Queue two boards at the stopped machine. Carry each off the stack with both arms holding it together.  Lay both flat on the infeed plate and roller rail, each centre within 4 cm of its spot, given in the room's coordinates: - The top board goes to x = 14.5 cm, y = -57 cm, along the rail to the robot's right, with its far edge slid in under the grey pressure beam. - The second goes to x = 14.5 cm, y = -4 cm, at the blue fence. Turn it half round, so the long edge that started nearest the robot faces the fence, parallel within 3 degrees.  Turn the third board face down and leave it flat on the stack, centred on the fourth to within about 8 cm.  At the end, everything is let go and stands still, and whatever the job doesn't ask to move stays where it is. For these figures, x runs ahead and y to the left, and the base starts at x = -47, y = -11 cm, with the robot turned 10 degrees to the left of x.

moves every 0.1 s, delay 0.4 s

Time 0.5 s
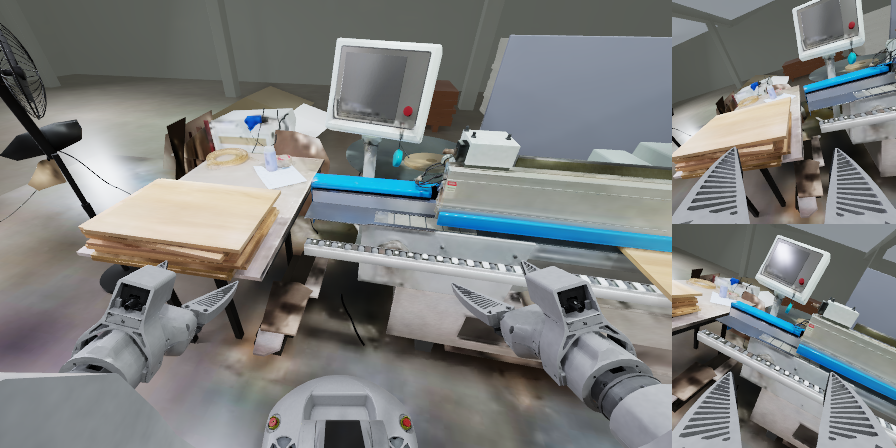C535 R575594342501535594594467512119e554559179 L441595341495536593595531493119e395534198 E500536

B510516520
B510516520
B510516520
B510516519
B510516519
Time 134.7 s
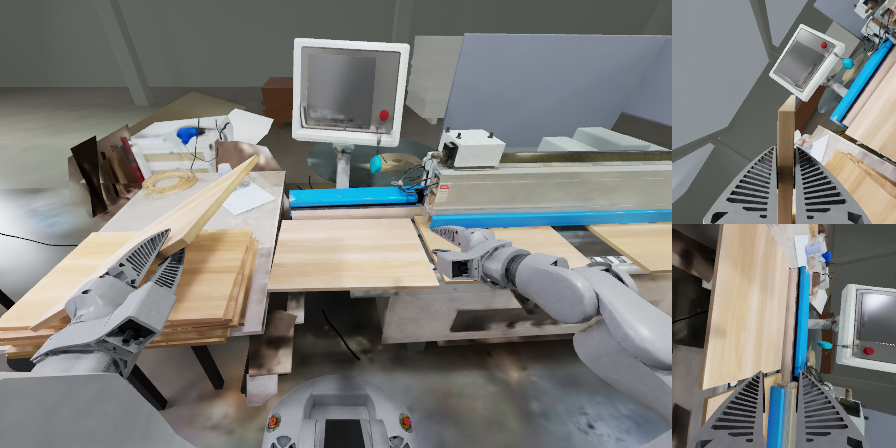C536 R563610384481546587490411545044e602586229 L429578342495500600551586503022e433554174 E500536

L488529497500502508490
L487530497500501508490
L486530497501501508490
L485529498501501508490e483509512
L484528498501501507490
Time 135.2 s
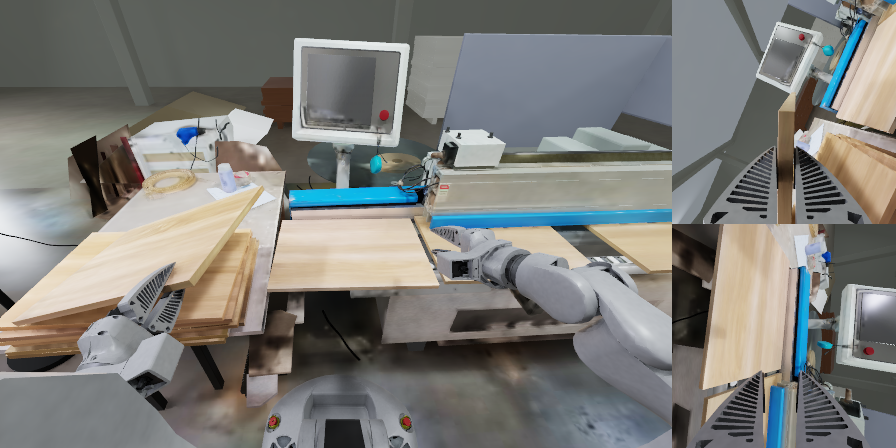C536 R563610384481546587490411545044e602586229 L425595340498500600536593501022e428557178 E500536

L483528498501501507490
L483529498501501507490
L483529498501501508490
L489517500501501504490
L488517500501501504490
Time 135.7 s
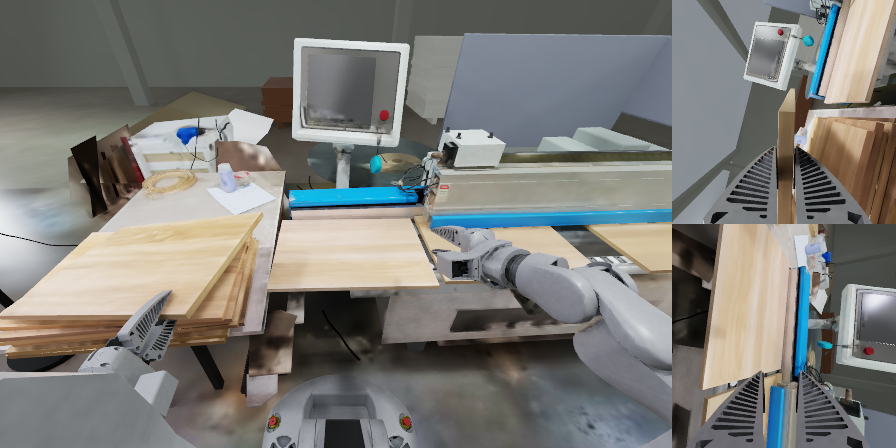C536 R563610384481546587490411545044e602586229 L418612337500500600522598500022e422562183 E500536

L487521499501501505490
L490515500501500504490
L492510501501500502490
L491512501501500503490
L490514501501500503490
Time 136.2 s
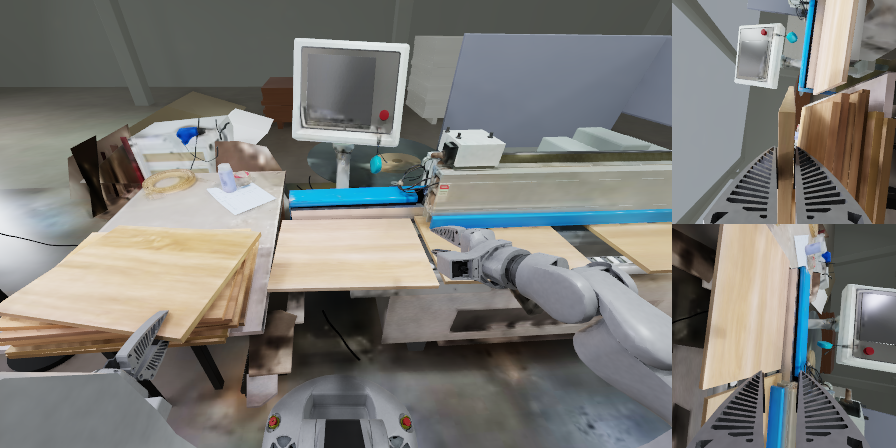C536 R563610384481546587490411545044e602586229 L412625336502500600510600500022e418566189 E500536

L491512501501500503490
L492509501
L494504501
L495503501501499501490
L496503501
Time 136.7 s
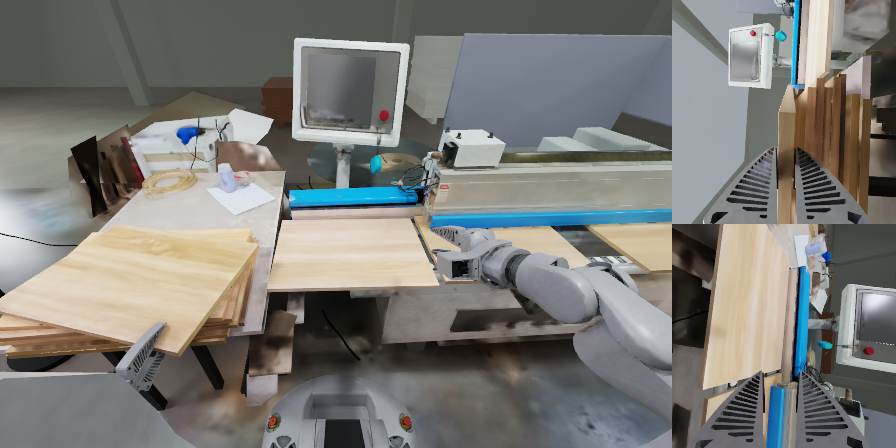C536 R563610384481546587490411545044e602586229 L408633335503499600504600500022e416569193 E500536

L495503501501500501490e495501505
L495503501e495501505
L495502501500500501490
L495502501
L495503501500499501490
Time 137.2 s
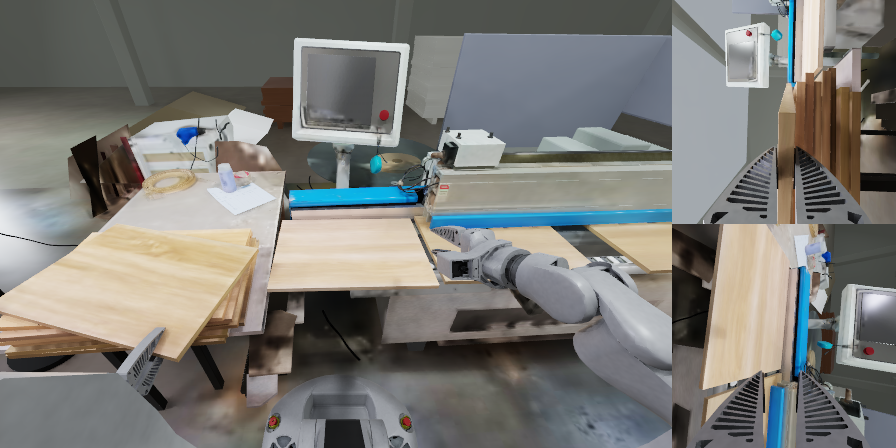C536 R563610384481546587490411545044e602586229 L407636335503499600502600501022e415571195 E500536

L496502501
L497500501
L497500501
L497500501
L497500501
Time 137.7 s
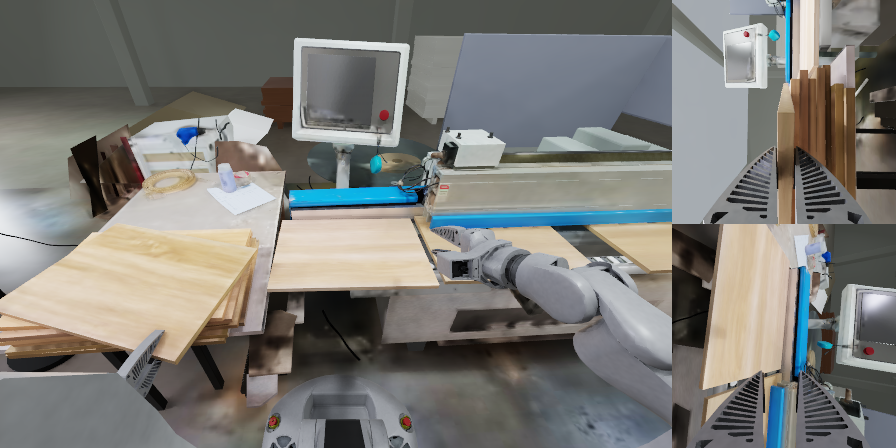C536 R563610384481546587490411545044e602586229 L406637335503499600500600501022e414572197 E500536

L497500501
L498500500
L498500500
L498500500
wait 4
L499500500500500500520
L499500500500500500520
L500500500500500500518
L502501499
L502501499
L502501500
L502501500
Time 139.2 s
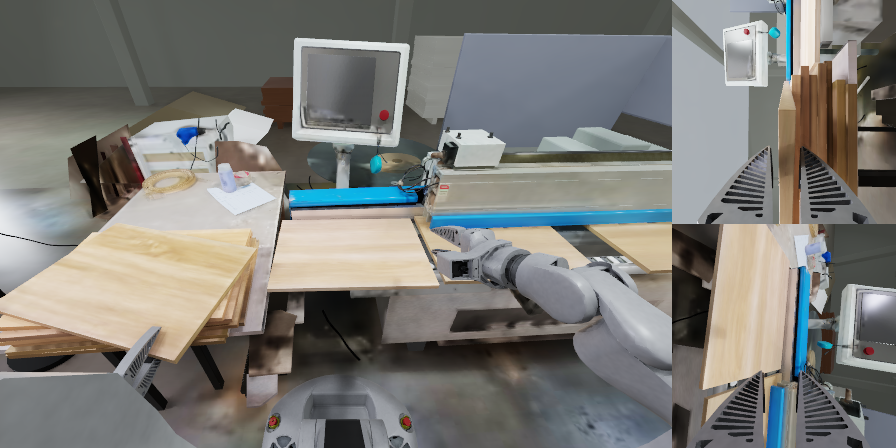C536 R563610384481546587490411545044e602586229 L404637335502499600500600501038e414571197 E500536

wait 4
L501500485
L500500471
L498501462
L497502461
L496499462
L495495463498500500500
L490479474492500501500
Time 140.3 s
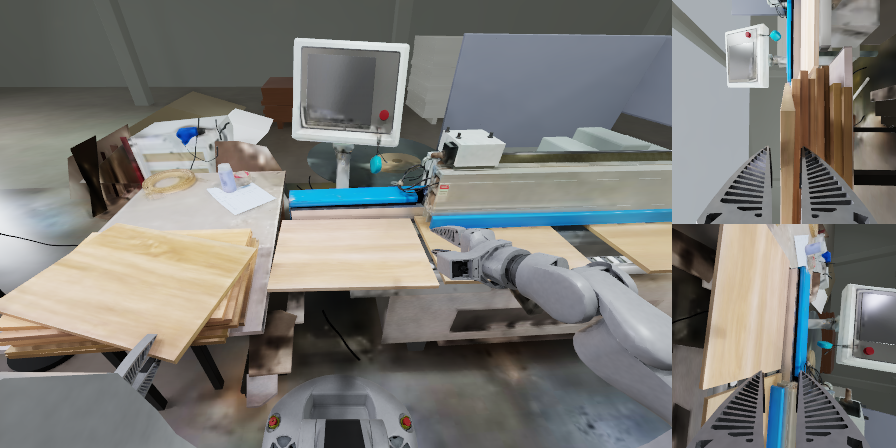C536 R563610384481546587490411545044e602586229 L405637327503498600500600502038e414568193 E500536

L485463484488500501500
L486456488486500500500
L488458488486501499500
L496476491491501499500
L503495494496501500500e506489493
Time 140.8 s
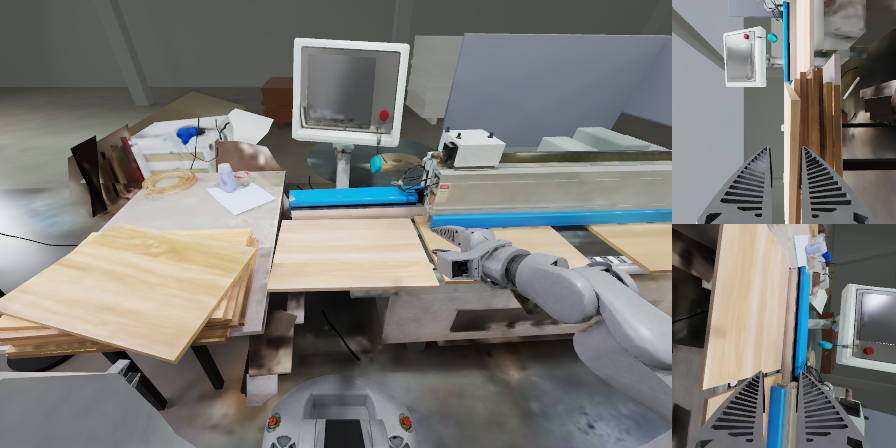C536 R563610384481546587490411545044e602586229 L400628314502507600498600493038e414555184 E500536

L501500498e507502496
hold
hold
hold
hold
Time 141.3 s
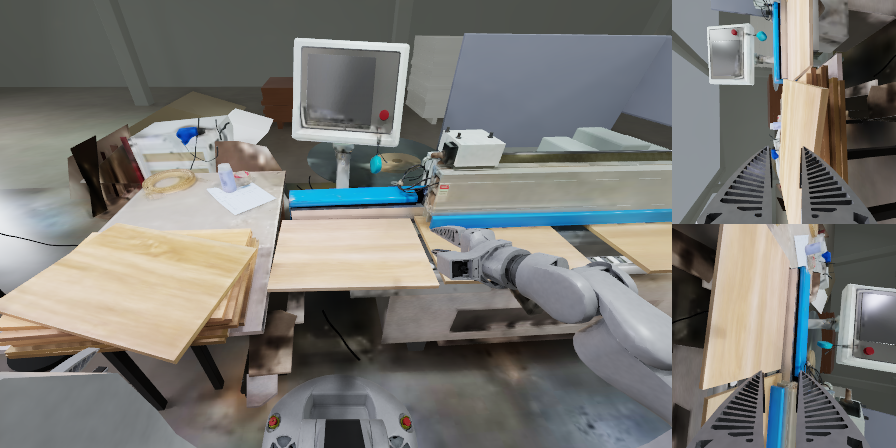C536 R563610384481546587490411545044e602586229 L397618311503520598499598480038e413537176 E500536

hold
hold
hold
hold
hold
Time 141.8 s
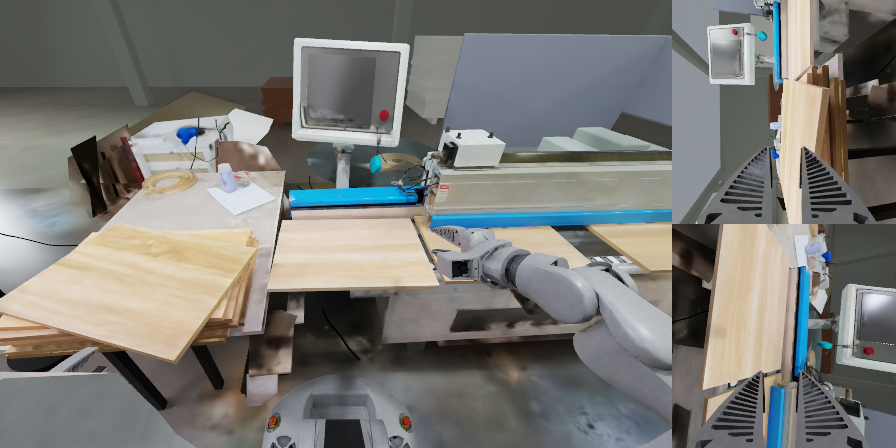C536 R563610384481546587490411545044e602586229 L397618312503520598499598481038e414537175 E500536

hold
hold
hold
hold
hold
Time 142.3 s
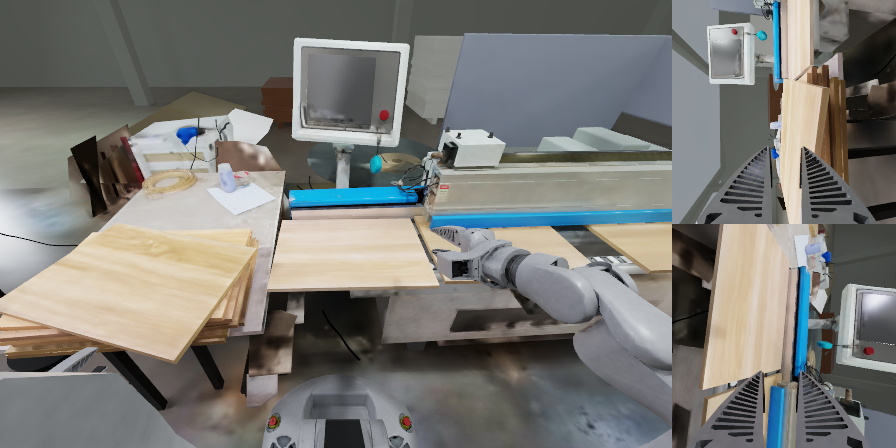C536 R563610384481546587490411545044e602586229 L397618311503520598499598480038e414537175 E500536

done
